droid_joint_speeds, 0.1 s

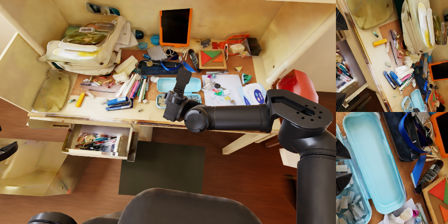R joints 94 -160 -71 -103 -133 -23 -72, 532 4 54, 63 -4 -77, -22 -97 -14, 22. L joints 26 34 73 -122 4 50 -97, 262 539 201, 69 -43 -59, -50 -86 4, 94. Camera 148 19 714, 41 3 -91, 7 -100 0

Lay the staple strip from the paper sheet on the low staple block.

[0.09, 0.06, 0.05, 0.00, 0.05, -0.01, 0.18, 0.76, 0.00, 0.00, 0.00, 0.00, 0.00, 0.00, 0.00, 0.00]
